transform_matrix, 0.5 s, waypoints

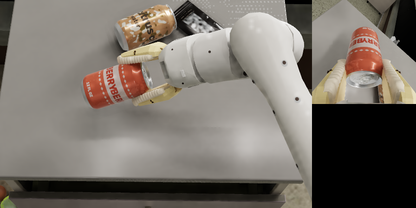R 590 1 98, 8 80 -60, 78 32 53, 64. Camera 163 -42 913, 42 0 -91, 0 -100 0
matrix: -0.620 0.781 0.077 0.590 0.508 0.324 0.798 0.001 0.598 0.534 -0.597 0.098; gripper: 0.064

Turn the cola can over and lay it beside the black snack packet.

matrix: -0.704 0.591 0.392 0.625 0.618 0.239 0.749 -0.069 0.349 0.770 -0.534 0.102; gripper: 0.058
